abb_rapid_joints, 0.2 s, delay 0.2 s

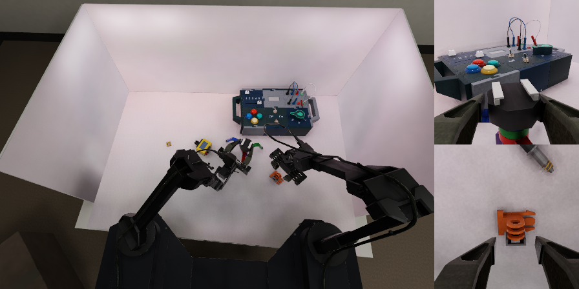R joints 17 8 47 -2 34 71, 257 -207 68, 0 0 -100, -76 -65 0, 41. L joints -51 46 33 -17 -80 4, 361 -62 97, 82 -57 0, -57 -82 0, 54. Camera -13 37 922, 42 2 -91, 4 -100 -1
T_ROB_R: MoveAbsJ [17.4,8.1,47.3,-1.7,33.8,70.6], vmax, fine, tool0;
T_ROB_R: g_MoveTo 40.8;
T_ROB_L: MoveAbsJ [-50.7,46.4,33.2,-16.5,-80.5,3.5], vmax, fine, tool0;
T_ROB_L: g_MoveTo 54.1;

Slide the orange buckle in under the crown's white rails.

T_ROB_R: MoveAbsJ [17.3,11.5,47.7,-1.9,29.8,70.7], vmax, fine, tool0;
T_ROB_R: g_MoveTo 41.4;
T_ROB_L: MoveAbsJ [-48.6,47.3,33.2,-10.6,-81.2,3.1], vmax, fine, tool0;
T_ROB_L: g_MoveTo 40.2;
